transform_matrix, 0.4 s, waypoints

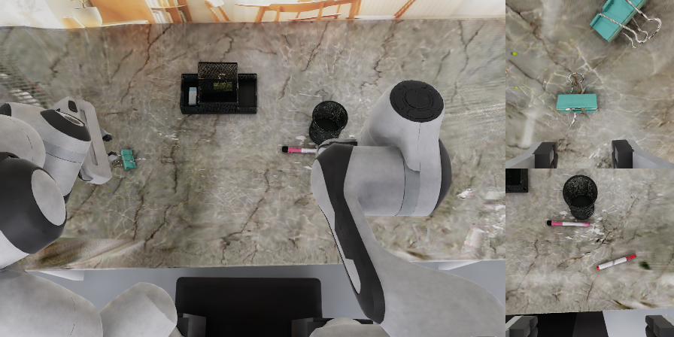R 333 -215 311, 1 -1 -100, 2 -100 1, 78. L 446 349 93, 18 -44 -88, 94 35 1, 38. Camera 48 -7 1126, 32 1 -95, 3 -100 0
right matrix: 1.000 0.023 0.006 0.333 0.023 -1.000 -0.007 -0.215 0.006 0.007 -1.000 0.311; gripper: 0.078
left matrix: -0.306 0.935 0.179 0.446 0.827 0.354 -0.436 0.349 -0.471 0.015 -0.882 0.093; gripper: 0.038

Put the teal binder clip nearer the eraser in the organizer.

left matrix: -0.304 0.936 0.175 0.437 0.823 0.351 -0.447 0.344 -0.480 0.009 -0.877 0.097; gripper: 0.040
